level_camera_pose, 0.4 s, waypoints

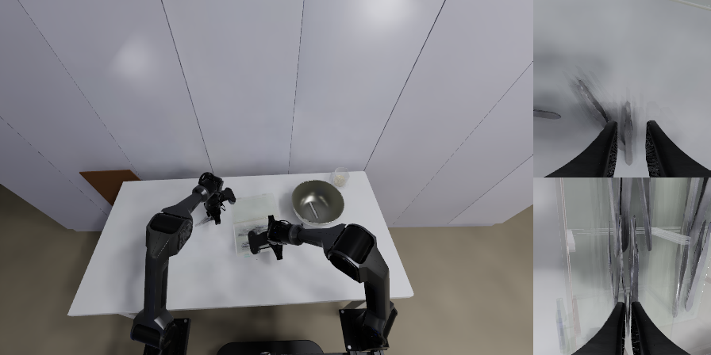R 14 879 392, -5 94 33, -20 -33 92, 4. L -242 875 496, -22 97 -4, 40 5 -92, 19. Camera 913, -1 78 62, 100 1 0
R504720348495594533480467592004 L439719374478597496540505408019

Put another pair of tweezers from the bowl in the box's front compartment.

R504722350495594533483466593000 L439721374478598497540506409019
